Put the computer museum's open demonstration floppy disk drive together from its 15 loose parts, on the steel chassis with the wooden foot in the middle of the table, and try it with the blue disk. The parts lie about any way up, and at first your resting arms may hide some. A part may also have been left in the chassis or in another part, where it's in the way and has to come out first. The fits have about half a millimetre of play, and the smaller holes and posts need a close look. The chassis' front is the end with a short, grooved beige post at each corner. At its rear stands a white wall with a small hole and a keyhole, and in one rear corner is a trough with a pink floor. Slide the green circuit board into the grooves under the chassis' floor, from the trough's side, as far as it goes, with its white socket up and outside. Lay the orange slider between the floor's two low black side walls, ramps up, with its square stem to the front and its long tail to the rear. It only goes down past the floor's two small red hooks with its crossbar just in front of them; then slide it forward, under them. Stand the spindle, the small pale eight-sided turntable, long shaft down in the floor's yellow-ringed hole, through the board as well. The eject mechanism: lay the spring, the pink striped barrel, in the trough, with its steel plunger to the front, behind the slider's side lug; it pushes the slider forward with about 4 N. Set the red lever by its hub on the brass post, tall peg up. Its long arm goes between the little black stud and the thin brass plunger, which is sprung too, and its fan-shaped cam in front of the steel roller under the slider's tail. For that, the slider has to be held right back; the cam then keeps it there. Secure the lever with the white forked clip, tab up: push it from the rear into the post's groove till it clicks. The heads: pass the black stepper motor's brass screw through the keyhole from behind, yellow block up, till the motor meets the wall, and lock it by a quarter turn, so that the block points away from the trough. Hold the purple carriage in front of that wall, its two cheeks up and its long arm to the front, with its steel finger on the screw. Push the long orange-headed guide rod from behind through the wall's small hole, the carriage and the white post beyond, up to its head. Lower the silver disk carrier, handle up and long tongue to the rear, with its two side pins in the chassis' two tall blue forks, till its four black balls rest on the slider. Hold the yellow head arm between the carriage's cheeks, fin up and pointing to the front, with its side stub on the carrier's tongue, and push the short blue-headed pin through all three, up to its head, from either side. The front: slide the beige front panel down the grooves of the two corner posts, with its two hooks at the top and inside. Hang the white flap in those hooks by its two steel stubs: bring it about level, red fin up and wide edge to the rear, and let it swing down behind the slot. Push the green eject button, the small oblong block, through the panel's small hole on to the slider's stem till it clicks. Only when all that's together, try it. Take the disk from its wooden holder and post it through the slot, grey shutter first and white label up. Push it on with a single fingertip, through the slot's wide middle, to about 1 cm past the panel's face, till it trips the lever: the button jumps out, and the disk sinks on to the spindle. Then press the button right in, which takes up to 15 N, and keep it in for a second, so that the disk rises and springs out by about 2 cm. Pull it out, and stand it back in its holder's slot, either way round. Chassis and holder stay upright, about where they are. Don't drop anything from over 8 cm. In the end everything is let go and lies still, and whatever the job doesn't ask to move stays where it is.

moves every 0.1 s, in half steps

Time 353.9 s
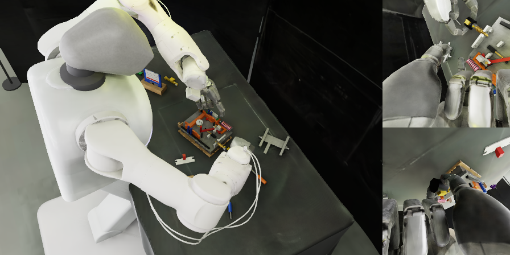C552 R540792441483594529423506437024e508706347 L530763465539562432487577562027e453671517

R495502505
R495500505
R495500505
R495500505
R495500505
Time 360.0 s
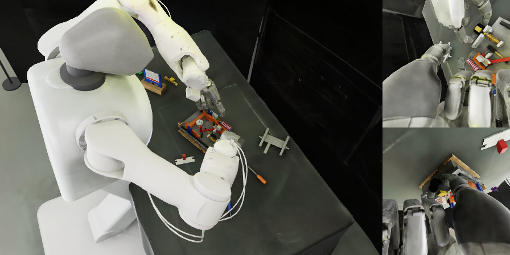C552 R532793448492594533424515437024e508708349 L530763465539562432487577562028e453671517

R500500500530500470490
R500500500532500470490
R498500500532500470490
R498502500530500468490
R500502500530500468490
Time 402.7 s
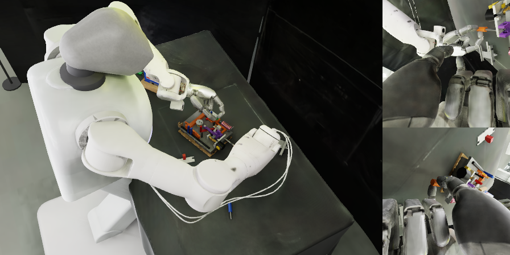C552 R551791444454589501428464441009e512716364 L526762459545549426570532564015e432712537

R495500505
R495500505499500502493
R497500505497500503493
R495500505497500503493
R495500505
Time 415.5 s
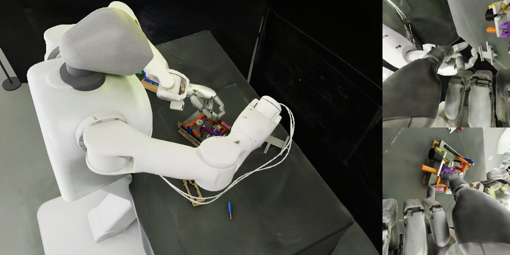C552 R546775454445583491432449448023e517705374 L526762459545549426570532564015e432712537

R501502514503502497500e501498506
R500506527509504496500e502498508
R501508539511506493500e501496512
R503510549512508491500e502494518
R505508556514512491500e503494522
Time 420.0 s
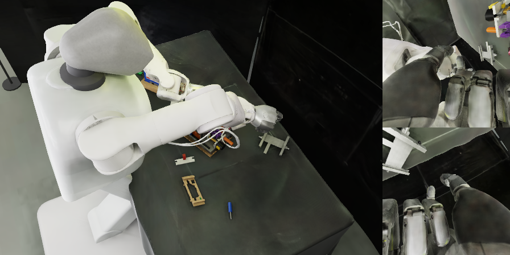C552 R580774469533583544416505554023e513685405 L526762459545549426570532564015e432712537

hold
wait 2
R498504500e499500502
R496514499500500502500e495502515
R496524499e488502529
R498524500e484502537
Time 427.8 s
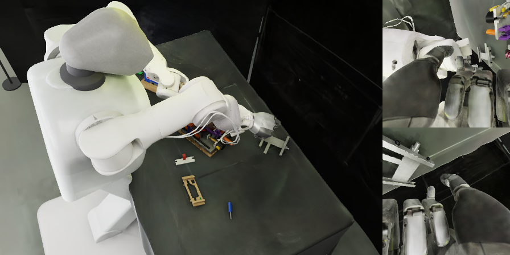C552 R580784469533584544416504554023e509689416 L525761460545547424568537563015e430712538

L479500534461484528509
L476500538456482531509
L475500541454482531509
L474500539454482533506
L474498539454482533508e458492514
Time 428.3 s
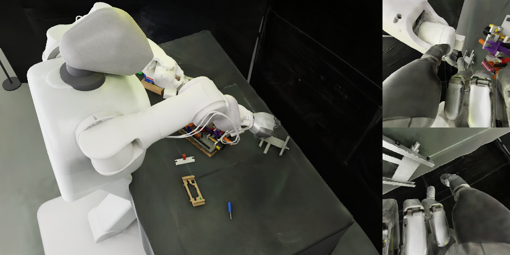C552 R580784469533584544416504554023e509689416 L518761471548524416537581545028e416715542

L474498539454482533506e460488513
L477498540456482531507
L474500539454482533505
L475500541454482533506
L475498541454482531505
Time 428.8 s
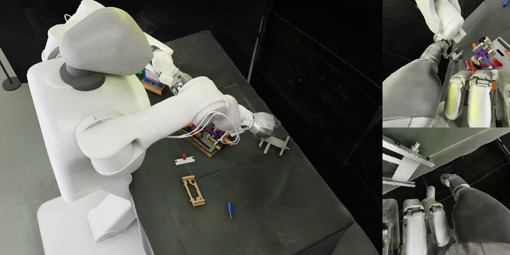C552 R580784469533584544416504554023e509689416 L512760482558504419503600507038e405714545

L474498539454482533500
L474500539454482533500e473478506
L474500539456482531500e475476508
L477496540458482530500
L481498531465486525500
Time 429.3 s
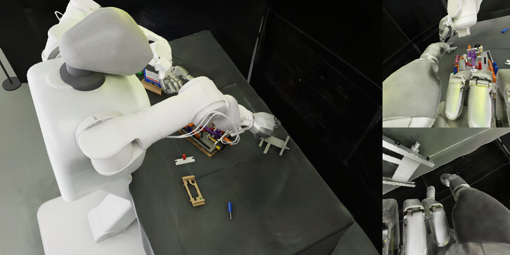C552 R580784469533584544416504554023e509689416 L505760492572491431476590464039e397710546

L485500524472490519500
L491500512484494512500
L497500503
hold
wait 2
R505518505
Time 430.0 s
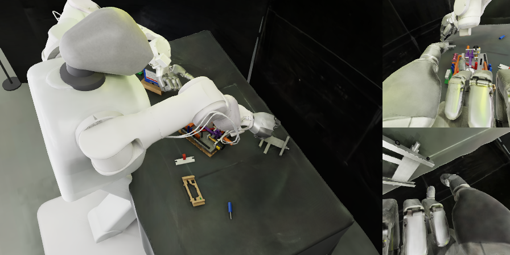C552 R580785469533583544416504554023e509691416 L503760494575490435472584454039e395710546

R509538510
R507548513502500500500
R507546513
R504534509500498500496
R503524505e500532492
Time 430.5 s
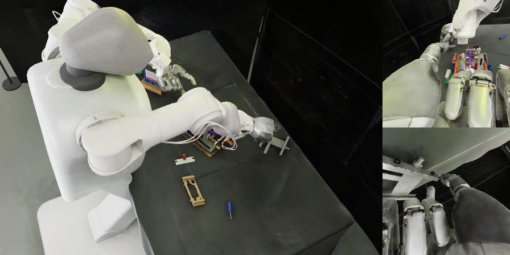C552 R583794472533583545416504554023e507702418 L503760494575490435472584454039e395710546

R503520505e502528491
R502520501
R500510502500500502492
R500502500500500502492
R500500500500500500494
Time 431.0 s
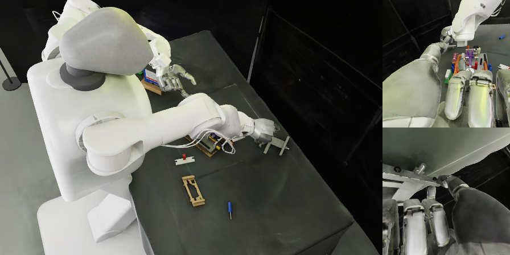C552 R583797473533583545416504554013e507707416 L503760494575490435472584454039e395710546

hold
R500500500500500500490
R500500500500500500491
R500500500500500500495
R500500500500500500495e504506491
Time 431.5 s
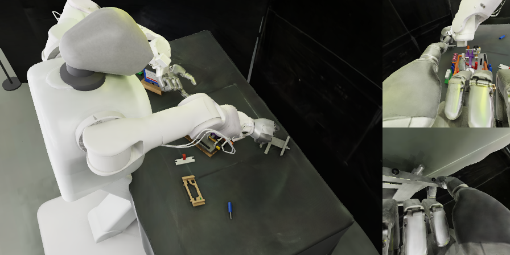C552 R583797473533583545416504554007e507707416 L503760494575490435472584454039e395710546

R500480500500500500495e509482488
R501458498
R502450501
R500454502
R500472502
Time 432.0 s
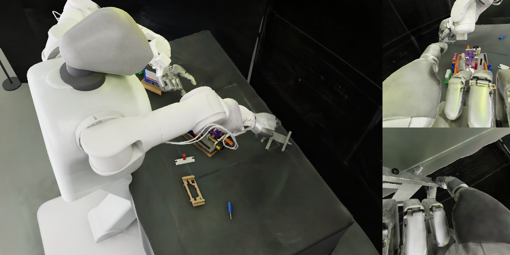C552 R583788473533583545416504554007e509697414 L503760494575490435472584454039e395710546

R502490501
hold
hold
hold
R499464502
R499430502
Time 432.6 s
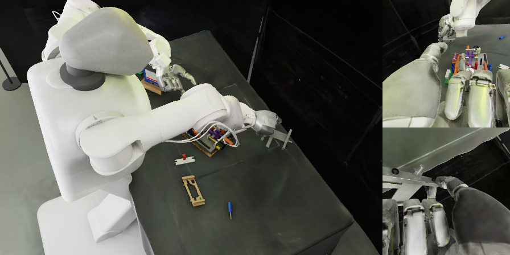C552 R583782473533583545416504554007e510692413 L503760494575490435472584454039e395709546

R502402501
R500392500
R502386501
R500386502 Le507486503
R499386502 Le509484504
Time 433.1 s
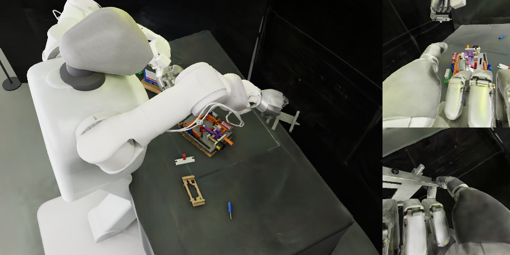C552 R583753473533583545416504554007e506668409 L503760494575490435471584454039e395708546

R499386502 L502496501
R488390501501494496495
R477396499503488493495e459424475
R442436497507468486495e471438453
R408476495511448477495
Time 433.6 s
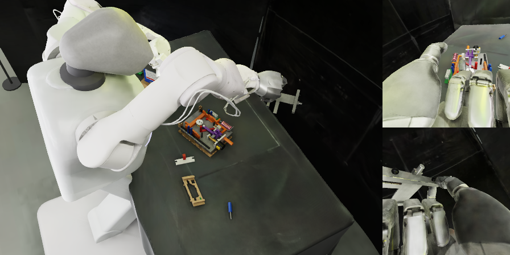C552 R576731472532580551410508543007e499651401 L503760494575490435472584454039e396708546

R400494493513444474495
R400496493513446474495 Le509486502
R402498492513446476495 Le509484504
R402498492513446476495
R400498493513446474495
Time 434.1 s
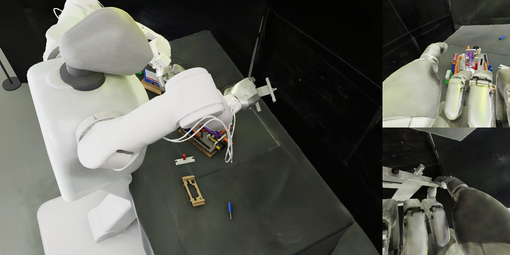C552 R546730470513566574405530490007e502652381 L503760494575490435472584454039e397706547

R400500493513446474495
R388496487517438469495e531588376
R382496486517436469495e519576405
R386498487516438472495e509556440
R399498491514444474495 Le509486502
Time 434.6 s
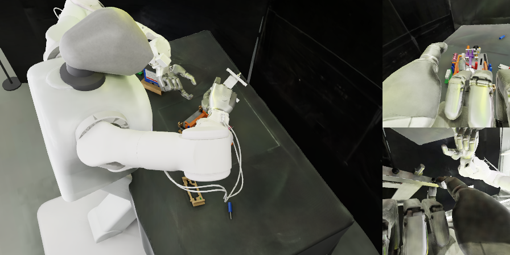C552 R517730468485556581434555449007e509669359 L503760494575490435472584454039e397706547

R402502492513446476495 Le509484502
R402506492513446476495
R433546495508462482495e518574490 L500502482491496506500
R462586496506480490495 L499502461481492515500
R485602497503492497495 L498500449475492518500
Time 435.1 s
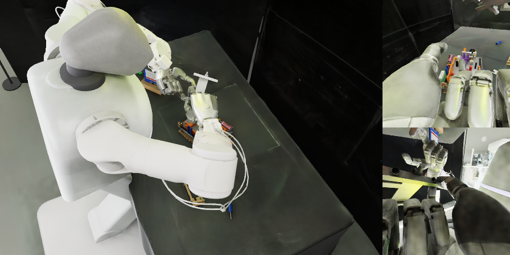C552 R499743466465554577464568436007e513685357 L503760489579489439468577445039e399705547

R496604501 L498502447474490518500
R500586500 L498502455477490516500
R500566500 L498502464483494514500
R500532500 L500502482492498508500
R498506500 L499502496
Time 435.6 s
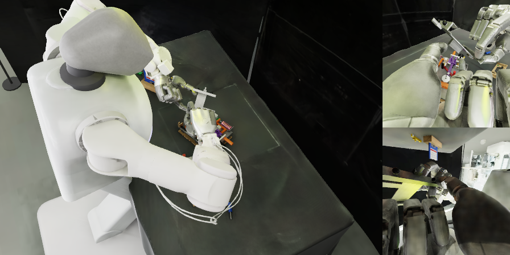C552 R499761466465554577464568436007e513703358 L503759480583488445464563432039e402708546

hold
hold
hold
hold
hold
hold
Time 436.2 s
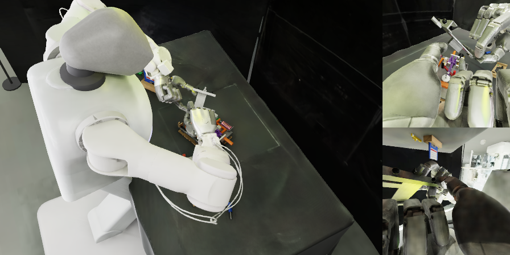C552 R499760466465554577465568436007e513703358 L503760480583489445464563432039e402708546

hold
hold
L511500493
L520500489
L524498486
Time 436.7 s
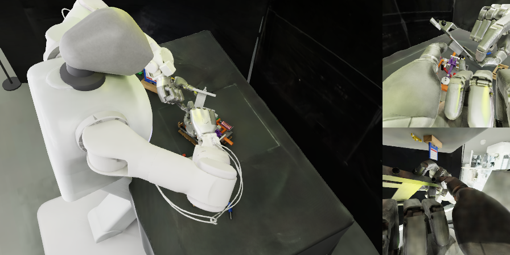C552 R499760466465554577465568436007e513703358 L505760478583489446464563432039e404708546

L524498486
L522498487498498500500
L522498487
L513500493500500500493
L504500499500500500493
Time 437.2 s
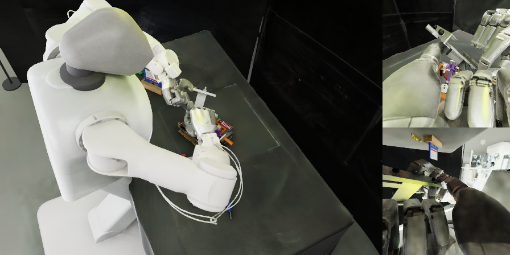C552 R499760466465554577465568436007e513703358 L511759475584488446465563431037e409710545

L500500500500500500492
L500502500500500500495
L500500500500500500470
L498500500500500500472
L498500500500500500473
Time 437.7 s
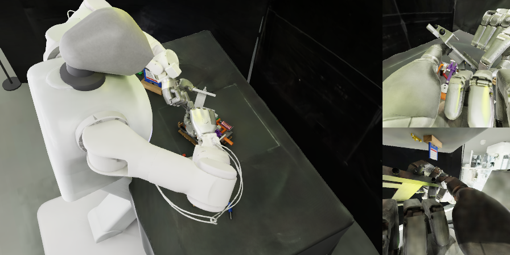C552 R499760466465554577465568436007e513703358 L511759475584488447465563431030e409710545

L500500500500500500473
L500500500500502500473
hold
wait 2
R500500500500500500516
R500500500500500500516
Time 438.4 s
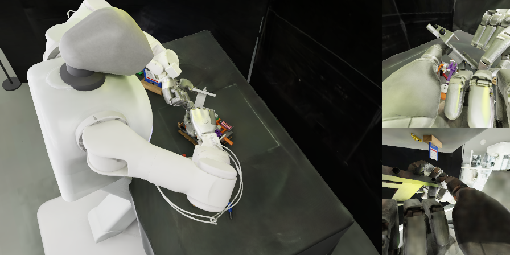C552 R499760466465554577465568436012e513703358 L511759475583488446464563431030e409710545

R500500500500500500510
hold
hold
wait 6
R508488482
R518474463
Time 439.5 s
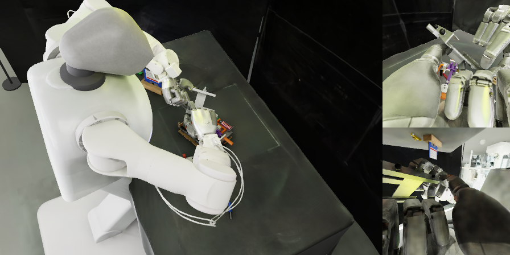C552 R500758463465554577465568436018e512702355 L511759475583488446464563431030e409710545

R537480463490510502500
R548490468482518504500e471494439
R572502473470530505500e470494441
R590516473461540507500
R595514476459542508500
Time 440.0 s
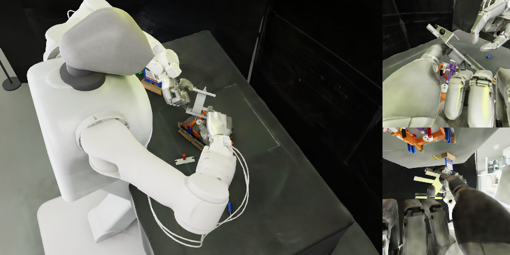C552 R515758456478569569448552432018e506697343 L511759475583488446464563431030e409710545

R597514475459542508500
R597514475459542508500
R595514478457544508500
R593514478459542508500
R592514479459540508500
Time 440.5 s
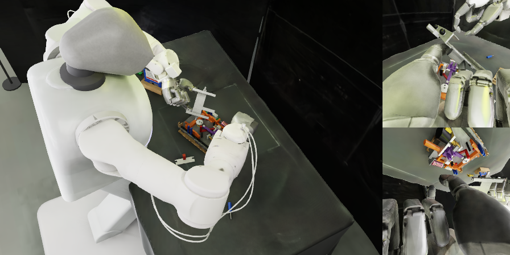C552 R545764448496593537416517448018e507690344 L511759475583488446464563431029e409710545

R574512485466532506500
R555508489476524503500
R527504494488512503500
R506500501e505488511
Re502488508
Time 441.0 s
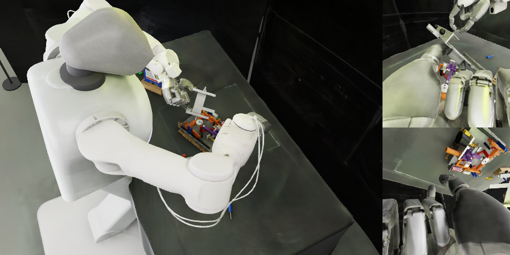C552 R554765446497597523409507459018e510687351 L511759475583488446464563431029e409710545

hold
hold
hold
hold
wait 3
L500482500517504492490
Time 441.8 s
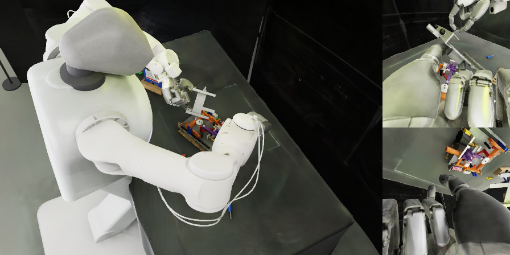C552 R554765446497597523409507459018e510686351 L511758475583488445464565433029e409709545

L500462502533508482490
L501474504544510475490
L501492504549512472490
L500500502549512470490
L500504502550512470490
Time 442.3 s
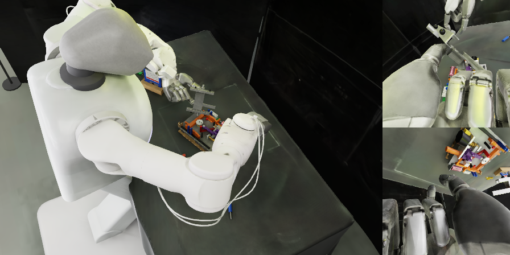C552 R554765446497597523409507459018e510686351 L511754476575494434478592466029e409704546

L500508502551512472490
L500506502549514472490
L500506502551514472490
L500506502550512470490
L500506500549512470490
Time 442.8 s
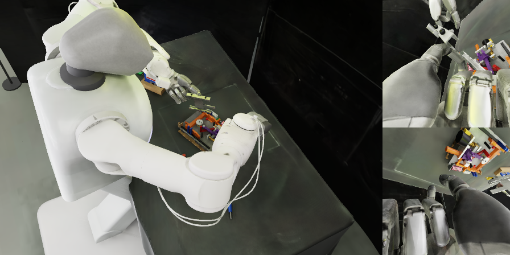C552 R554765446497597523409507459018e510686351 L511756476565511425507598521029e412701546

L500508500551514472490
L500506502551514472490
L500506502549512470490
L500506500550512470490
L500506500550514470490
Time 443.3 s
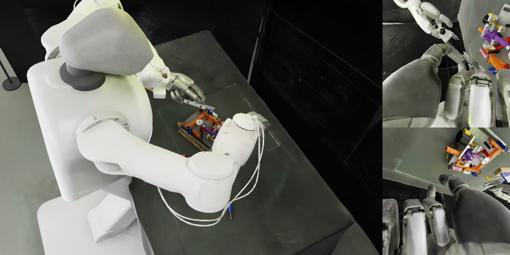C552 R554765446497597523409507459018e510686351 L510758476562530427537570561029e417698545

L502506500550514470490
L500506502551514472490
L500510500549514472490
L502514500550512470490
L499554504549510472490e454618494
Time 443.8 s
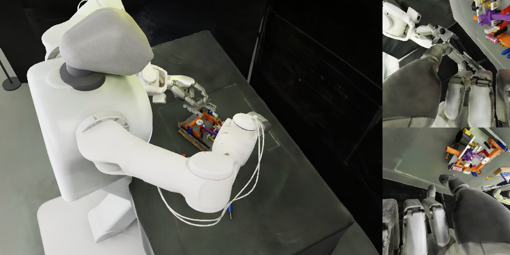C552 R554765446497597523409507459018e510686351 L511761476562544435559529575029e419703544

L498586511552510469490e463622482
L496598511544508475490e472606478
L495592505531506483490e482584475
L493544497509502496490
L499506496
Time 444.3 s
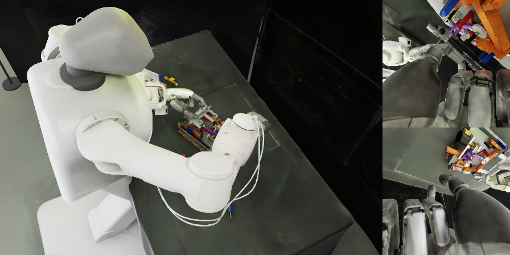C552 R554765446497597523409507459018e510686351 L510777477565550443565500576029e415722540

hold
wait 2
L500500502
L502504501498500500490
L502506500
L500506498e476524493
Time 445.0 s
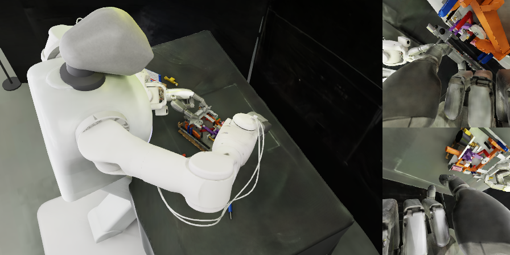C552 R554765446497597523409507459018e510686351 L511778477565550443565501576029e415722540

L500506500e470530493
L497512503
L498510500
L500508500
L500506500e480522492
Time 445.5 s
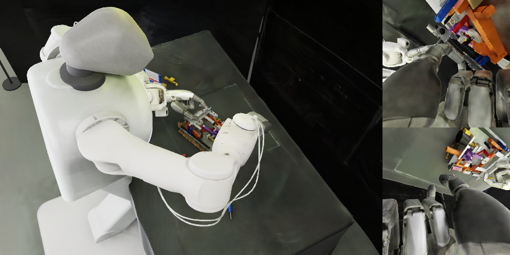C552 R554765446497597523409507459018e510686351 L511780477565550443565501576029e411727538

L500506500e475526489
L498512500
L500508500
L500506498
L500506498e482518492
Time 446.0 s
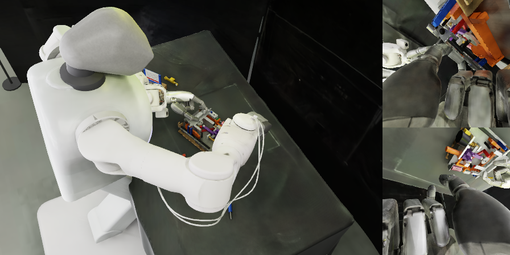C552 R554765446497597523409507459018e510686351 L511782477565550443565501576029e408730537

L500506500e479522488
L498510500
L500508498
L500508498
L500506500e486516491
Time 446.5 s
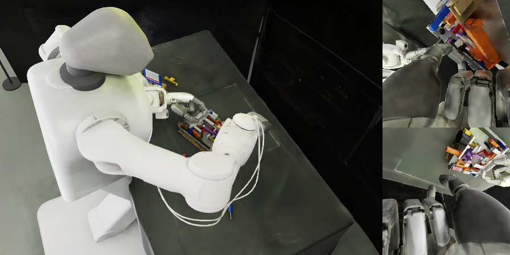C552 R554765446497597523409507459018e510686351 L511783477565550443565501576029e406734535

L500508500e481518488
L500500500
L500500500
hold
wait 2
L498498500
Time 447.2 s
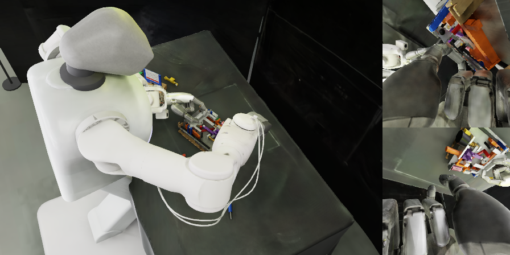C552 R554765446497597523409507459018e510686351 L511784477565550443565501576029e403736534

L498496500501502498490
hold
hold
L500502500
L500504500
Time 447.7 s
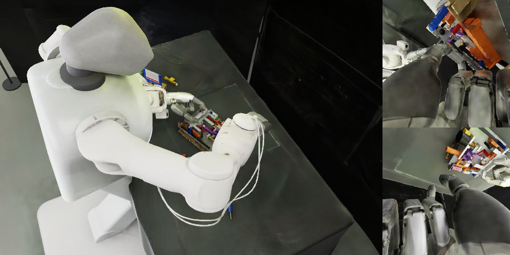C552 R554765446497597523409507459018e510686351 L511783477565550443566500575029e403736534

L500506500e485516489
L500508500e482520486
L498510500
L500500500
L500500500
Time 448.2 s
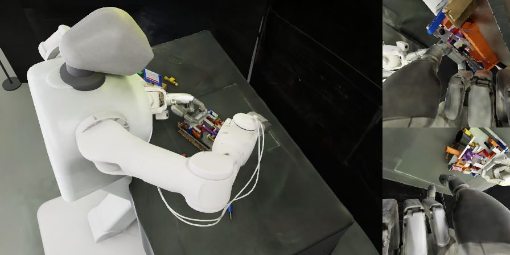C552 R554765446497597523409507459018e510686351 L511784477565550443566500575029e401738532

hold
hold
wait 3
L500500500499500502490
hold
hold
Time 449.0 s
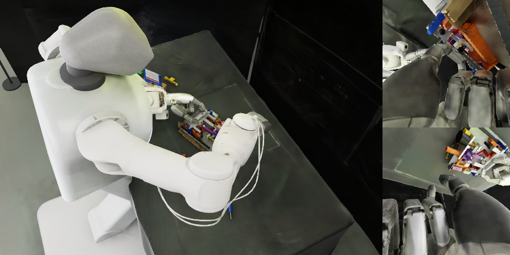C552 R554765446497597523409507459018e510686351 L511785477565550443566501575029e401738532

L500502500
L500506500
L500504500e492510492
Le490510494
hold
hold
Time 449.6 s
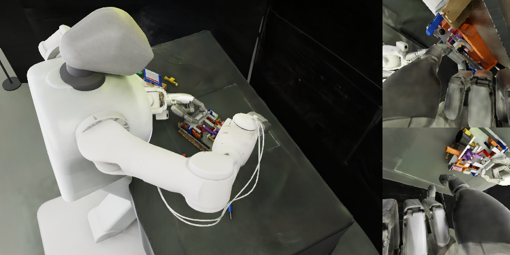C552 R554765446497597523409507459018e510686351 L511785477565550443566501575029e400739531

hold
hold
hold
L500500500500500500519
L500500500500500500519
L500500500500500500516
